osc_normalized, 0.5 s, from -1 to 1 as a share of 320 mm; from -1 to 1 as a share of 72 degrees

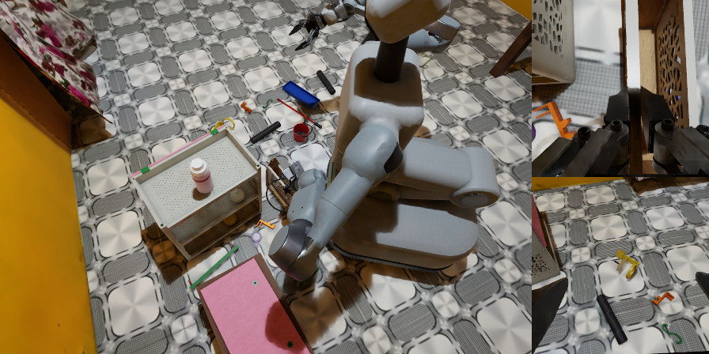R 302 -449 534, 77 31 -57, 39 -92 2, 101. L 234 76 184, 33 -33 -88, -71 -70 -1, 9. Camera 208 707 1366, 9 -49 -87, -98 -18 0

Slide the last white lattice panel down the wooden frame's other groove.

[0.000, 0.000, 0.000, 0.000, 0.000, 0.000, -1.00, -0.001, -0.001, -0.032, 0.000, 0.000, 0.000, 1.00]
